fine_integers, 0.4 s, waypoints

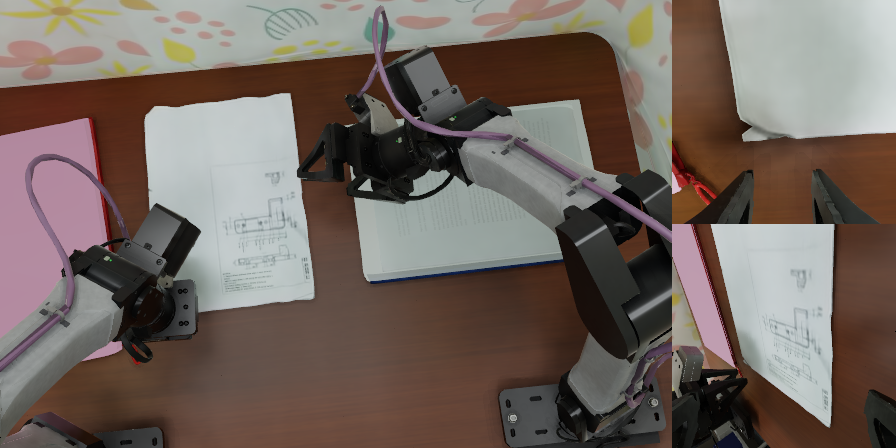R 311 -29 95, -2 76 -65, -8 -65 -75, 87. L 164 195 35, -2 -3 -100, -2 -100 3, 30. Camera 12 -4 1018, 25 -3 -97, -10 -99 0
31121,-2917,9485,-22804,730,674,8739,16404,19527,3496,31160,-277,-247,2974

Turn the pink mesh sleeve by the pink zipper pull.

32576,846,9152,-21583,-109,304,8785,14784,21921,4601,30734,3091,-281,3646
